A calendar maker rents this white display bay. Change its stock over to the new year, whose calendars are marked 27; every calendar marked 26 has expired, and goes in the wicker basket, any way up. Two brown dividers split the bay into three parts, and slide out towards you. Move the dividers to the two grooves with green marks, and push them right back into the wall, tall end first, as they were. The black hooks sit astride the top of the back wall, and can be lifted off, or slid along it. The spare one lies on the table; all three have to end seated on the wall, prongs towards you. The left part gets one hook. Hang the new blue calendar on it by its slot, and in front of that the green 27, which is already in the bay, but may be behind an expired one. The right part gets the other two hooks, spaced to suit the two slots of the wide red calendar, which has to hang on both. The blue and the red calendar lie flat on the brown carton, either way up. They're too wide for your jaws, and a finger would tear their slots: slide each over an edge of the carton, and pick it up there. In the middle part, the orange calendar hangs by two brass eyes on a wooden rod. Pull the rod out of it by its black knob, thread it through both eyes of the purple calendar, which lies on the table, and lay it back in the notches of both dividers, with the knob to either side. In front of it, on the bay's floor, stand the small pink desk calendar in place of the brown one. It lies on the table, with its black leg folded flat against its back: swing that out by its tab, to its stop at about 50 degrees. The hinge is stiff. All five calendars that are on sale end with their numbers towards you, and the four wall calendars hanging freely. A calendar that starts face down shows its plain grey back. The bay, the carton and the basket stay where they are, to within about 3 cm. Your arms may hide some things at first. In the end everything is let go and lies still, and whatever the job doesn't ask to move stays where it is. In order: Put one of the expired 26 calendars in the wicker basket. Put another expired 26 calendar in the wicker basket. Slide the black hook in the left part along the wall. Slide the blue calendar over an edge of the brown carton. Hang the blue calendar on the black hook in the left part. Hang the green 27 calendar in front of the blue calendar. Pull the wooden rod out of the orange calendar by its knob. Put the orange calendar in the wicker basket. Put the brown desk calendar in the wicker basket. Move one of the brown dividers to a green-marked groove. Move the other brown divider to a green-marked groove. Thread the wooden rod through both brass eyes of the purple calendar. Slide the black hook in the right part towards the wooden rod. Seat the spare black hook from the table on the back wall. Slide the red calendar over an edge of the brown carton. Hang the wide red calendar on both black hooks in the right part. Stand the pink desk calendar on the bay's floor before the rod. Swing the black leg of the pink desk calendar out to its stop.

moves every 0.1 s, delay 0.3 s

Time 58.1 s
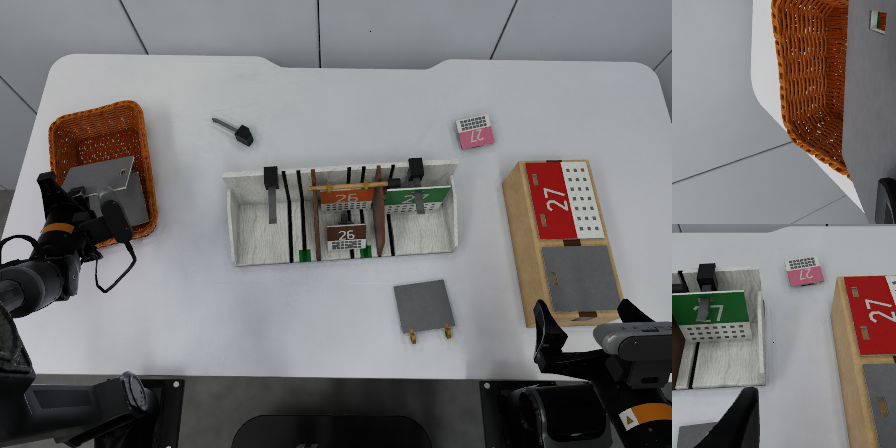C568 R578648282500548588600502499100 L394684339478555581513584447004

L496517502
L497514501500499501496
L497511500
L498508499
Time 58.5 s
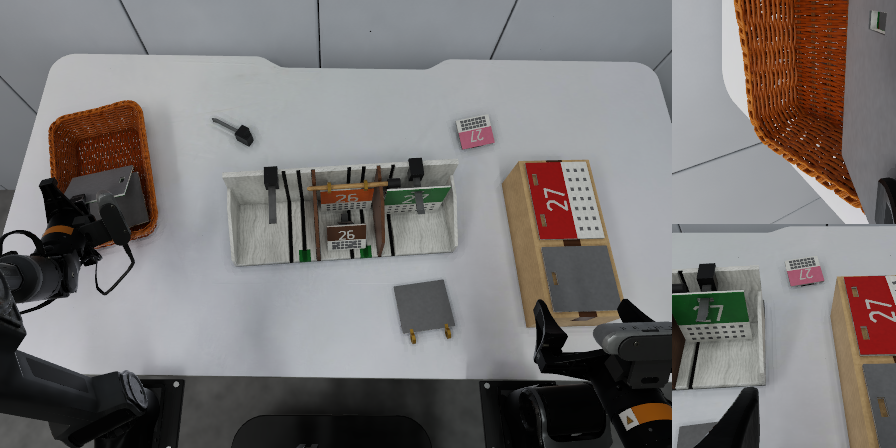C568 R578648282500548588600502499100 L392691340479556580514583445004

L499507499
L499508499
L499510499
L500511499
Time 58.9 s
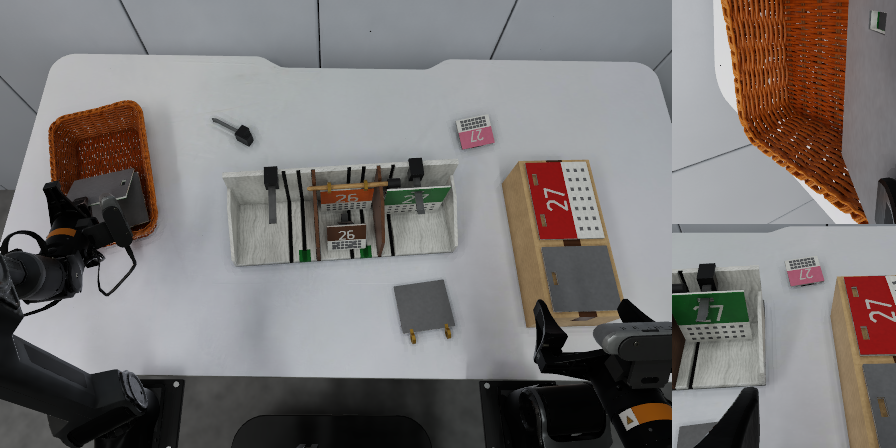C568 R578648282500548588600502499100 L391694340478556579514583445004

L500508499
L500504498
L500503498
L500503498
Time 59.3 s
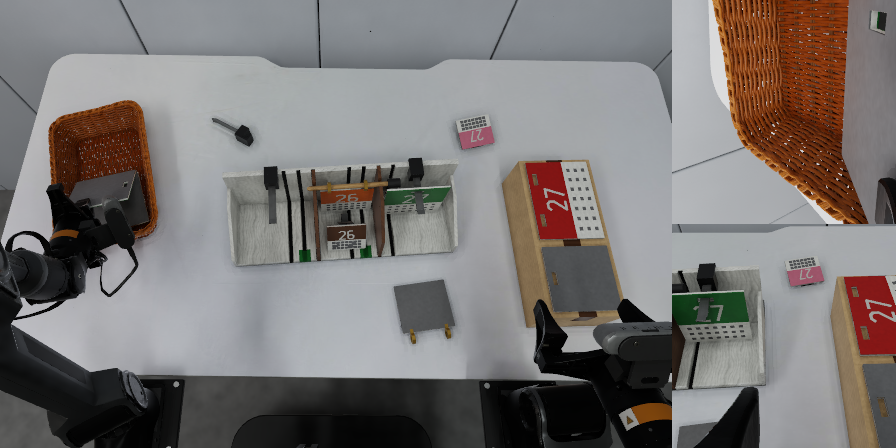C568 R578648282500548588600502499100 L391697341478556580514583445004

L500503498
L500503498
L500502497
L501502497
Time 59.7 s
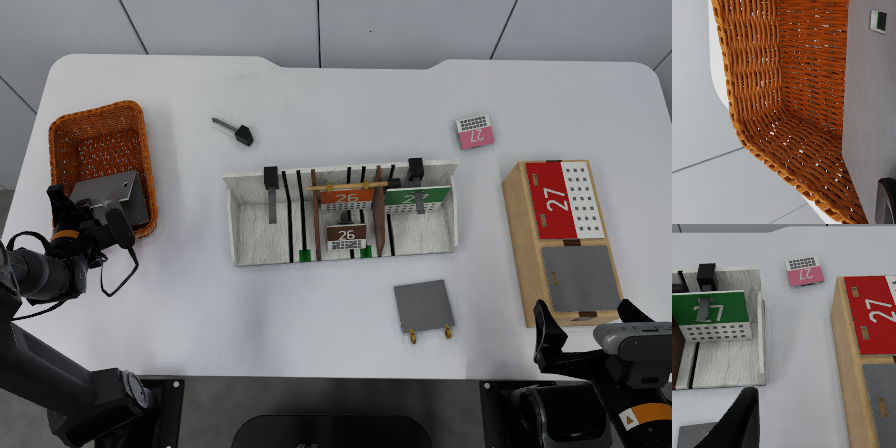C568 R578648282500548588600502499100 L390697341477556580514583446004

L501502498
L501502498
hold
hold
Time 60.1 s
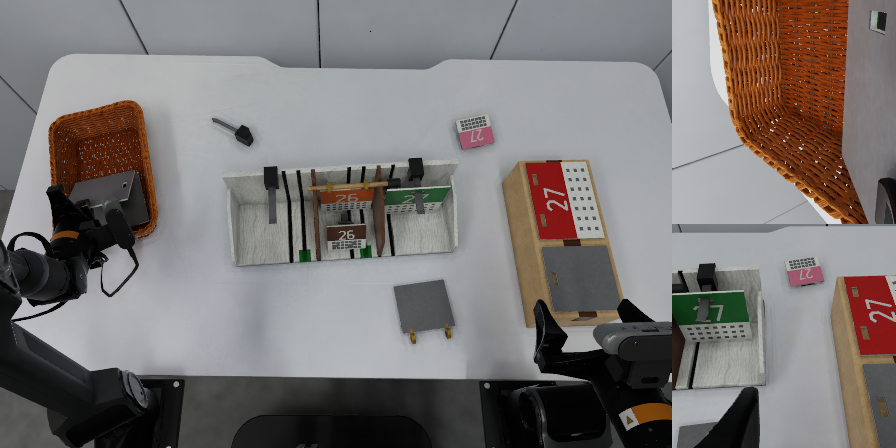C568 R578648282500548588600502499100 L390697340477556580514583446004

L500500500500500499531
L500500500500500500531
L501500500500500500521
hold
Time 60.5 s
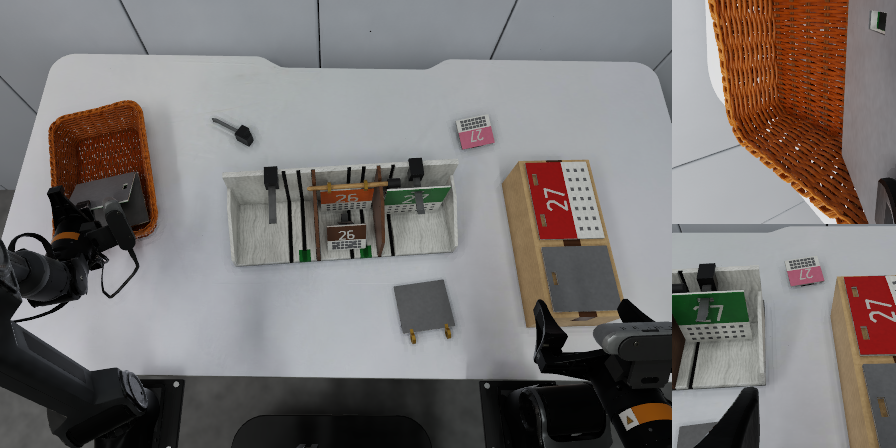C568 R578648282500548588600502499100 L390697340477556579514583446013

hold
hold
hold
hold
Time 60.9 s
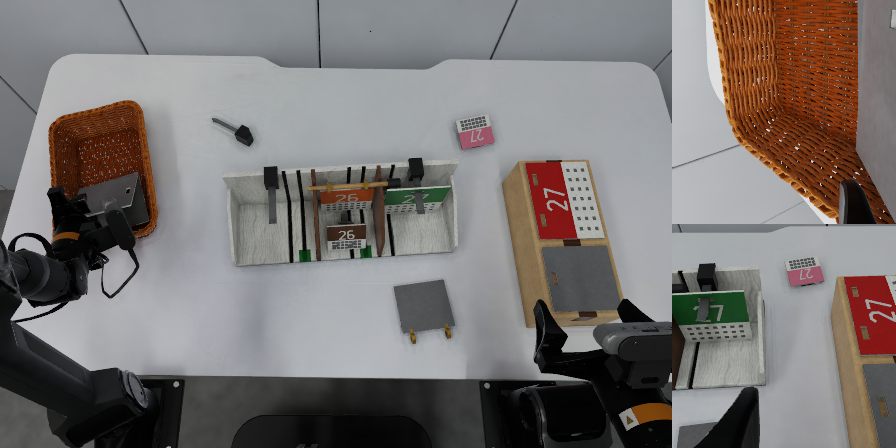C568 R578648282500548588600502499100 L390697340477556579514583446034

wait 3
L500500500497500499500
L500501500494500499500
L500501499487499498500
L500499500482499497500
L500497497479499498500
L501496494477498498500
L503490491479499500500
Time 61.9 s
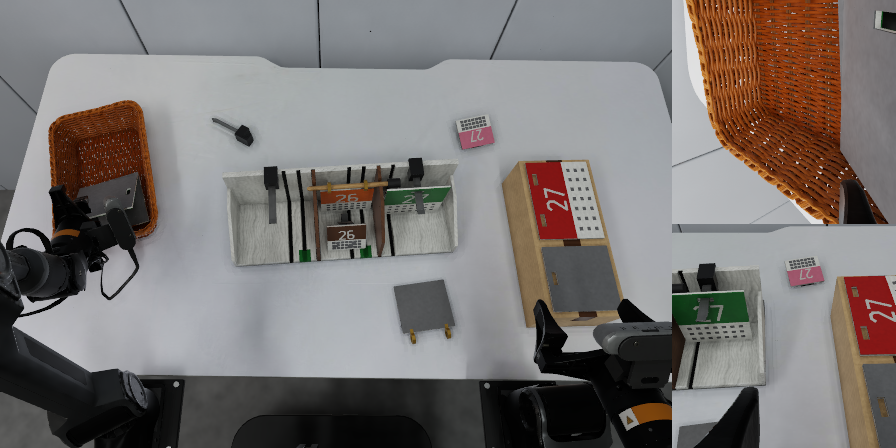C568 R578648282500548588600502499100 L391698339477565572516576437034

L504484488481499501500
L510480489487502503500
L516478491491506504500
L524482497493513506500
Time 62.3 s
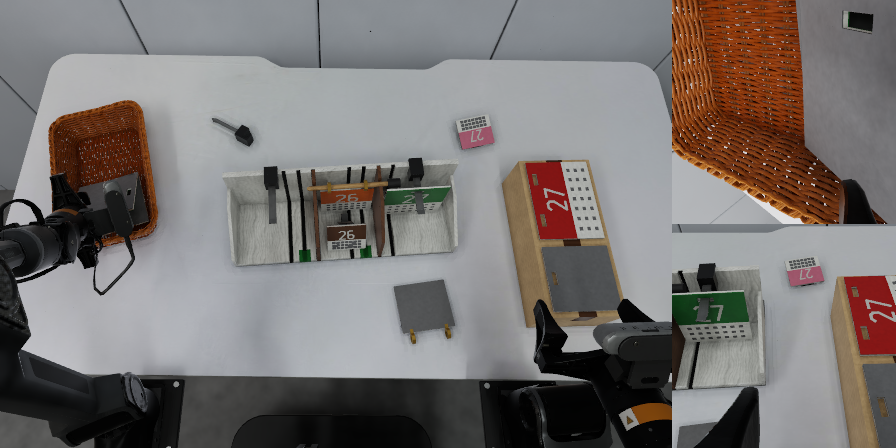C568 R578648282500548588600502499100 L392696337477580555518559421034

L530487502494517507500
L533490505494520508500
L534490507494521508500
L533490507494522509505
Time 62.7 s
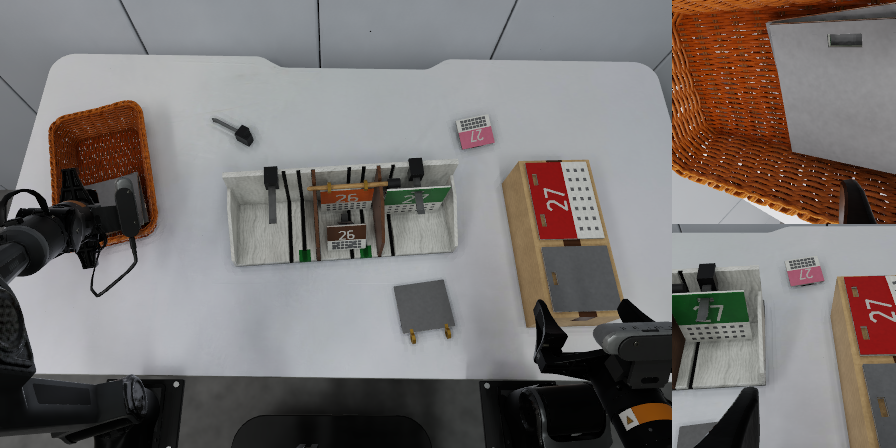C568 R578648282500548588600502499100 L400692335480584550506552415034

L533490507494522510505
L533490506495522510500
L533489505495522511500
L532488505496522512500
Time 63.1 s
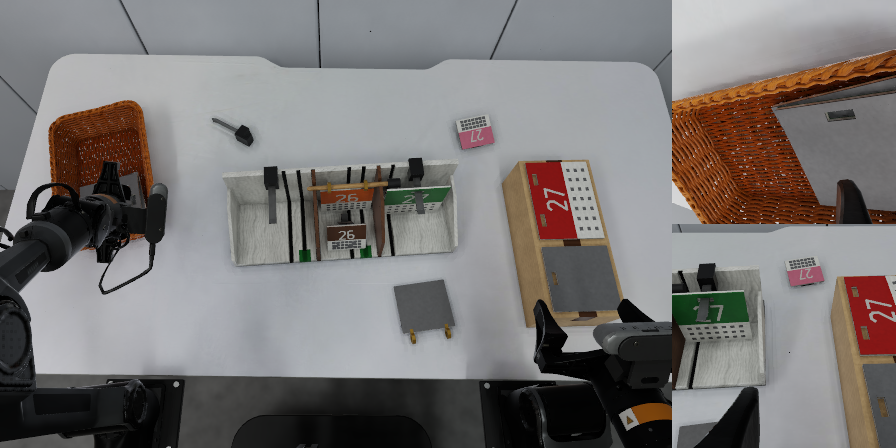C568 R578648282500548588600502499100 L413690337486586549480546413038

L532488505496522512500
L531488505497522512505
L532488505497523512505
L532488505498523513500
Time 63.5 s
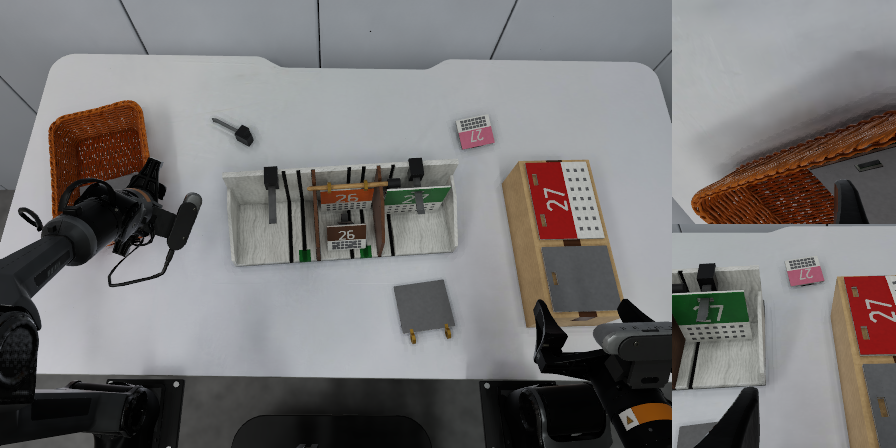C568 R578648282500548588600502499100 L426689338490587548455539419038

L532489504498522513500
L532490503499522514500
L532490503499521514500
L533490504500522514505
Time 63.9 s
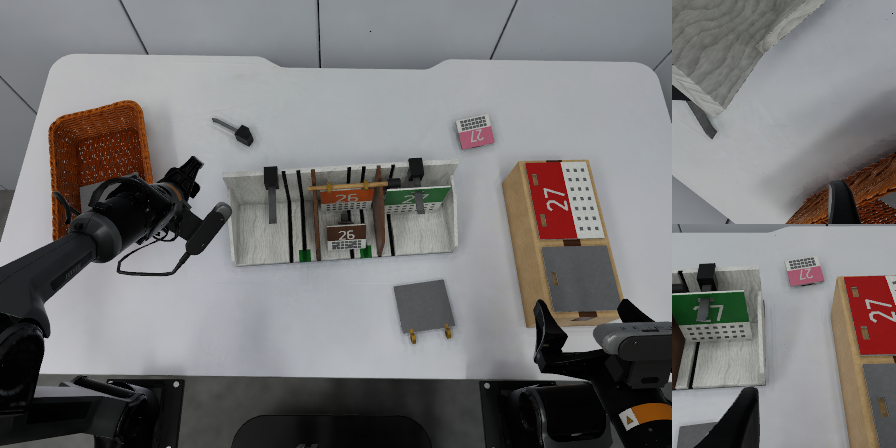C568 R578648282500548588600502499100 L439686339493587549432532434043

L534489504500522514505
L534489503501521514500
L535489503502521514500
L535489503503521514500
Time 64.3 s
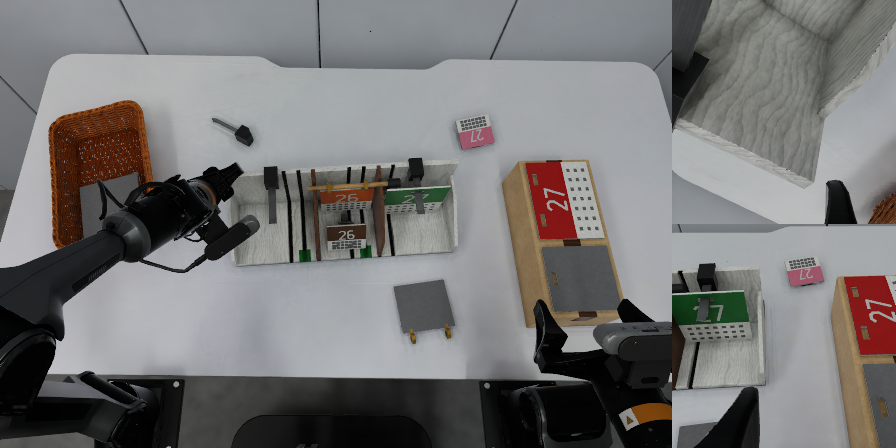C568 R578648282500548588600502499100 L452684339496587550415523453047

L532489503503519514500
L522490503503514511500
L518492503503511510500
L515493504503510509500
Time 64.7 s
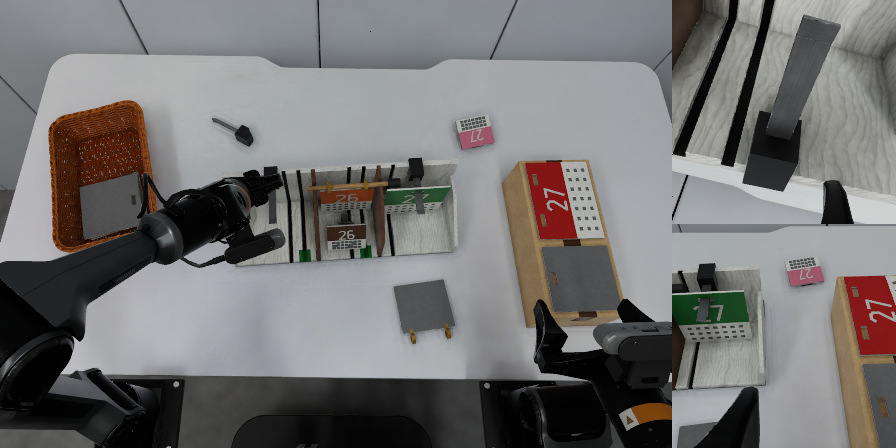C568 R578648282500548588600502499100 L465681338498585553404513476047

L514493505503509509500
L511494505503508508500
L507494505503506506500
L502497506503503505500
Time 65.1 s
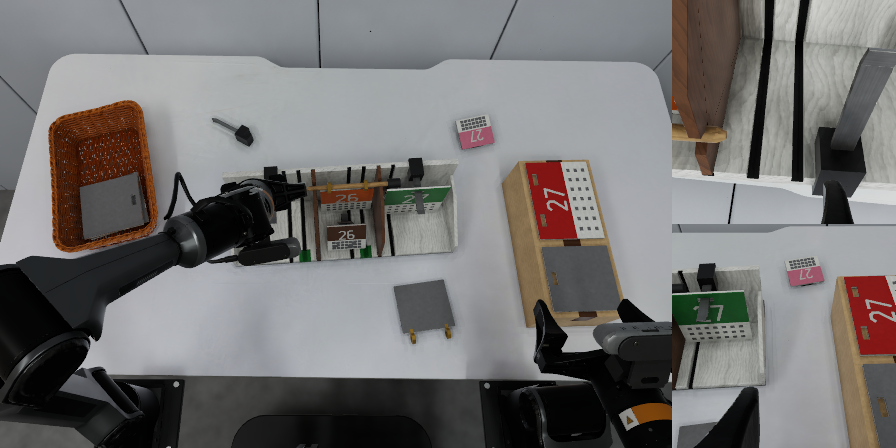C568 R578648282500548588600502499100 L473680338499584554401507488047

L499499508502501504500
L498501510502501504500
L498501510502500503500
L498501511502500502500
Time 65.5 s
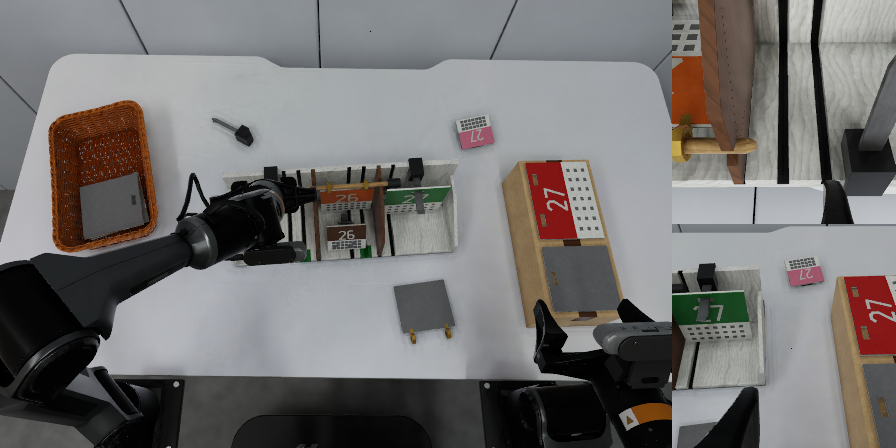C568 R578648282500548588600502499100 L475681338499583555400503494047

L498498510
L499496509
L498495508
L498495508
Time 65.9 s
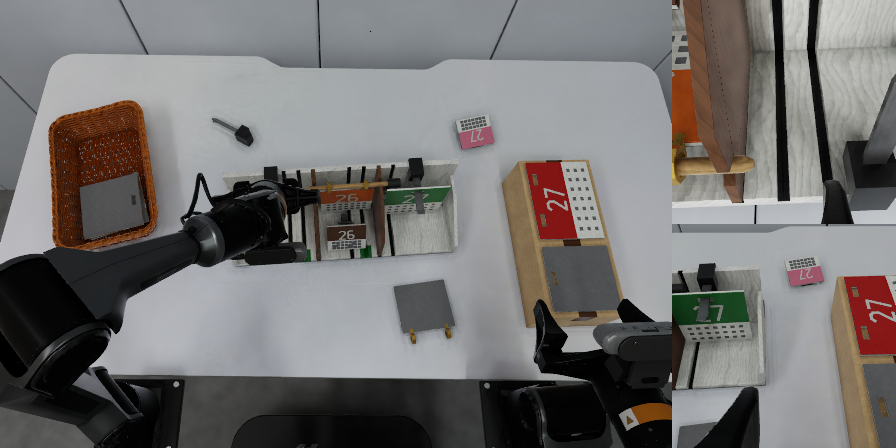C568 R578648282500548588600502499100 L475683338498584555400501495047

L497495507
L498496506
L498497503
L498498502
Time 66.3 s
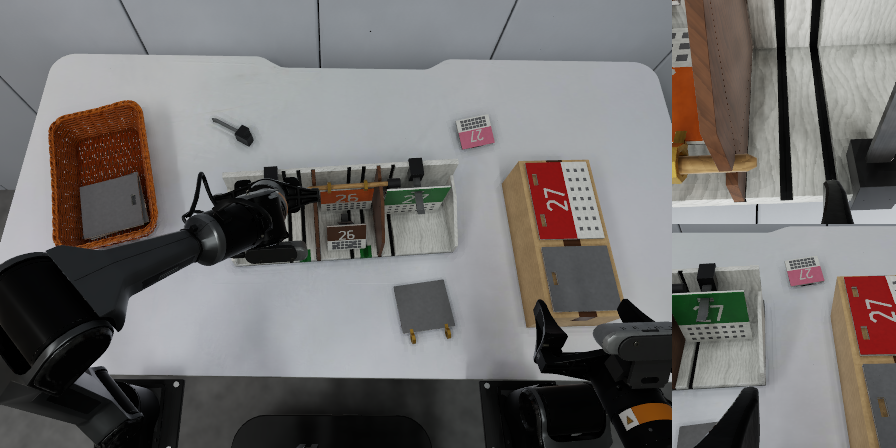C568 R578648282500548588600502499100 L475683340498583556400501495047

hold
hold
hold
hold
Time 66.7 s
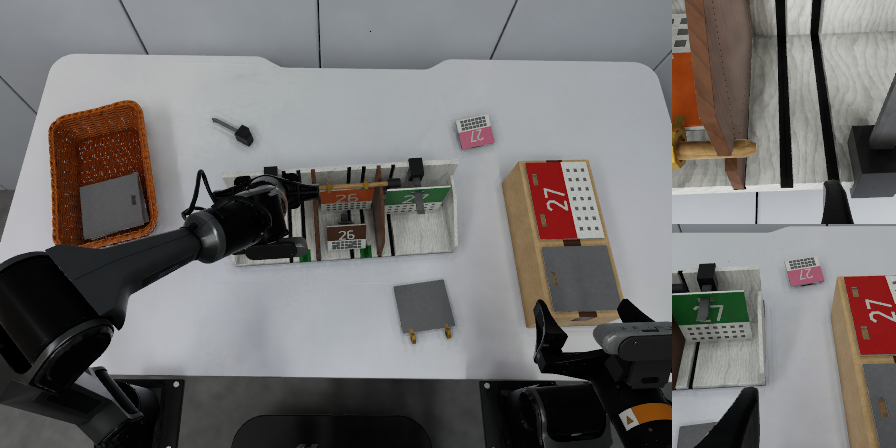C568 R578648282500548588600502499100 L475682341498582557400501495047

L499503502498500501500
L498507505496500501500
L497511507496500501500
L497513505496499500500
L499511504497500500500
L500510503
L502509503
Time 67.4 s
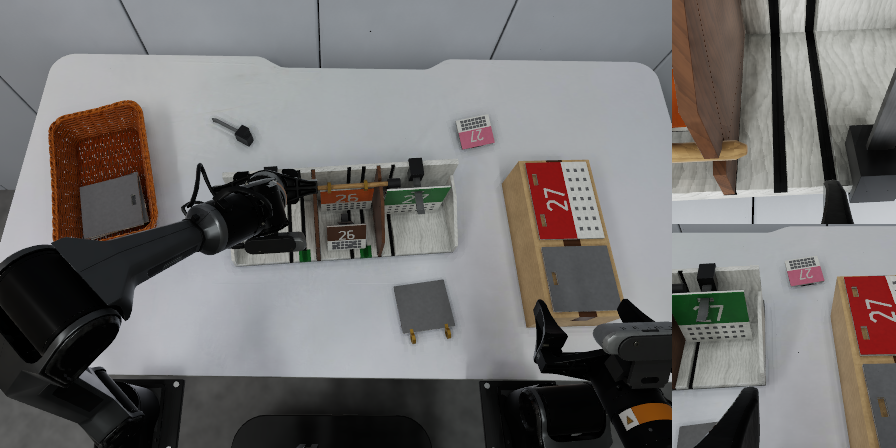C568 R578648282500548588600502499100 L474684343496584554400499494047

L503509503
L503508503
L503506503
L503505504
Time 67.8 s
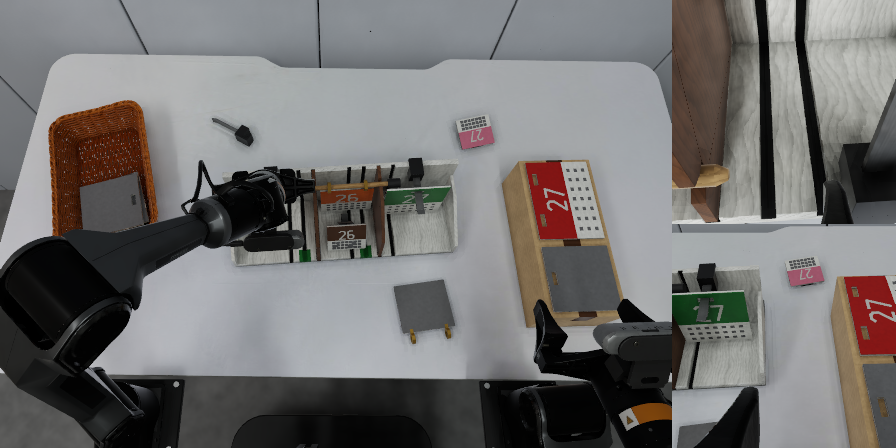C568 R578648282500548588600502499100 L473687344495585553400498494047

L503503503
L503502502
L502501501
L502501501
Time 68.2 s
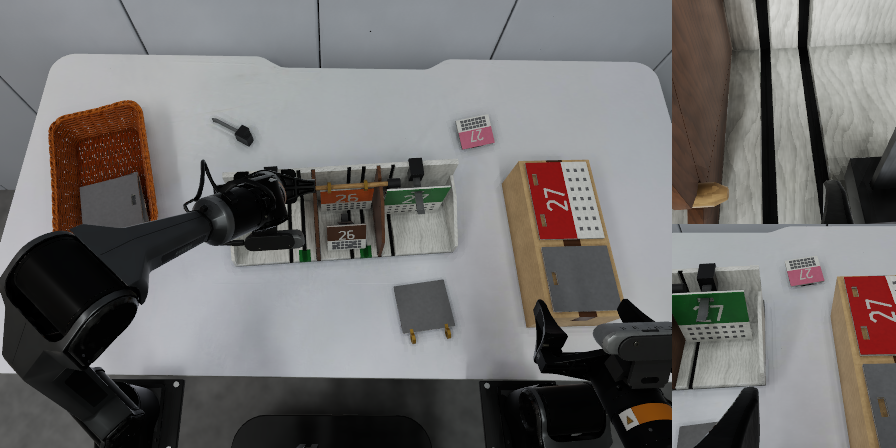C568 R578648282500548588600502499100 L473689345495585552400498494047

L502501500500500498460
L502501500500500498460
L502501500500500499468
L500501499500500500477
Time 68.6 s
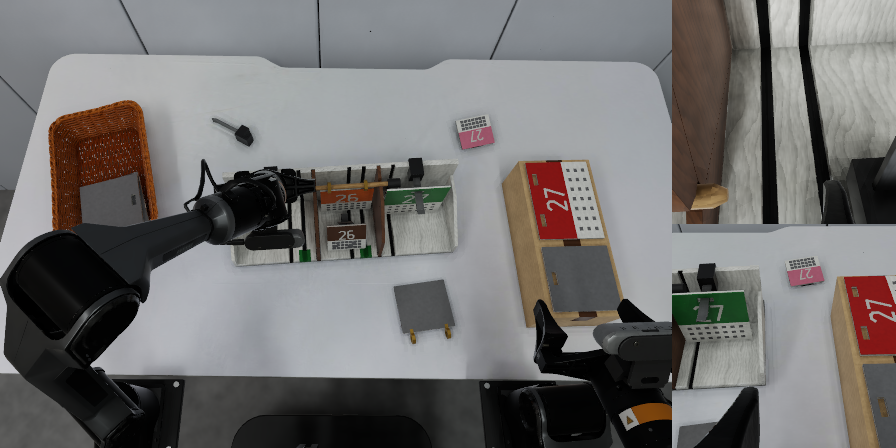C568 R578648282500548588600502499100 L473689345496585553400499494032

L500501499500500500477
L500501499500500500477
hold
hold
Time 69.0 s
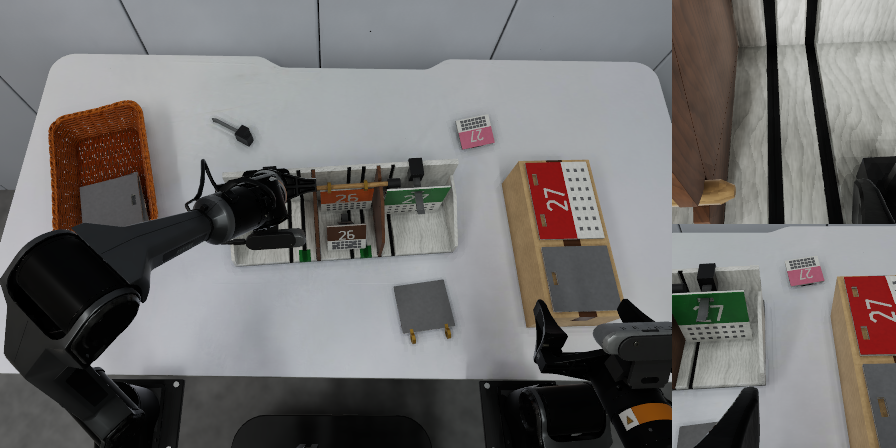C568 R578648282500548588600502499100 L474689346497585553400500494023

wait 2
L498500499
L496499499
L493499499
L490499499
L488499498
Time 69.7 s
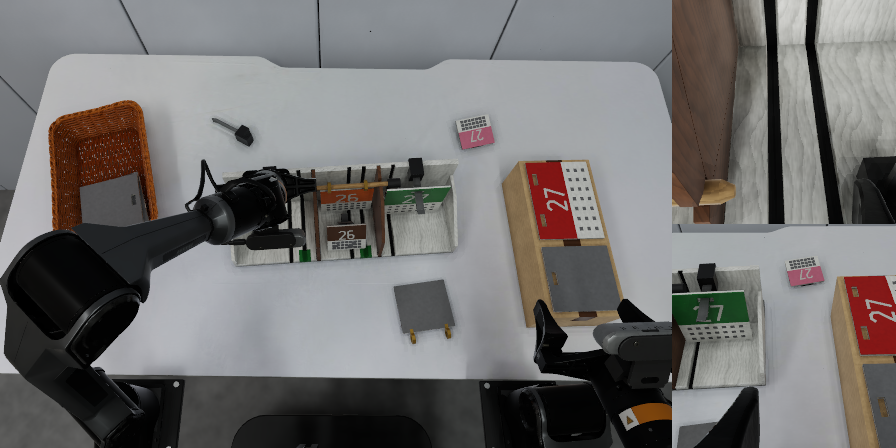C568 R578648282500548588600502499100 L474689346497585553400500494023

L488500498
L487500499
L488501499
L489501499
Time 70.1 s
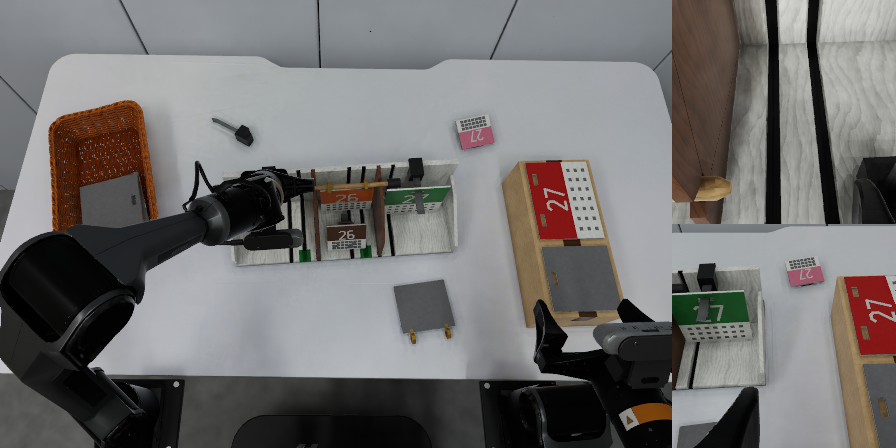C568 R578648282500548588600502499100 L473689346499584554400502495023

L489501499
L489501499499499502490
L490501499499499502490
L489501499499499503514
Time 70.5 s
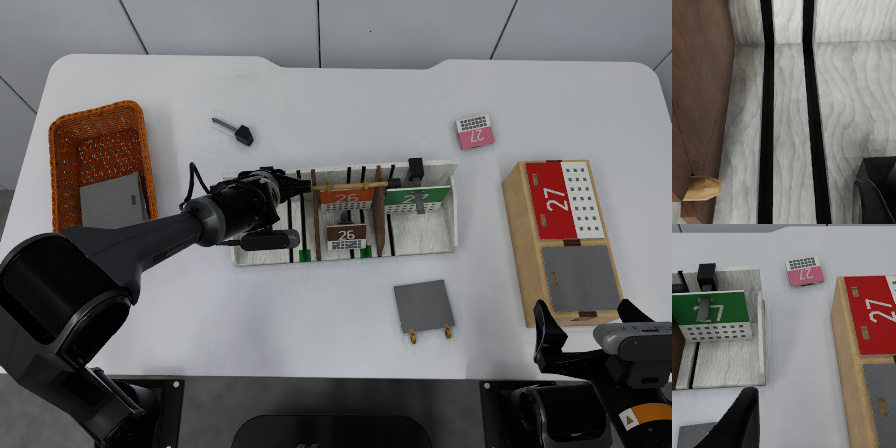C568 R578648282500548588600502499100 L472689346500584554400503495023

L489501499499499503514
L490501499499499503511
L497498499
L499498498
